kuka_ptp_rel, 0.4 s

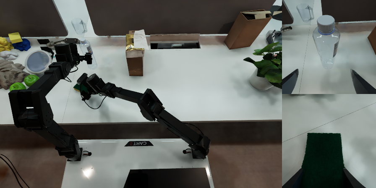R joints 57 164 140 -13 0 -1, 377 308 19, 42 70 -58, 86 -51 -1, 58. L joints 2 91 65 -4 5 4, 485 303 190, 85 -6 -53, -7 -100 0, 84. Camera -156 -20 835, 51 -1 -86, -2 -100 0

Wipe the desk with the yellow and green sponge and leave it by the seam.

R: PTP_REL {A1 0.06, A2 0.16, A3 0.41, A4 -0.25, A5 0.08, A6 0.03}
R: GRIP(43.0)
L: GRIP(85.4)
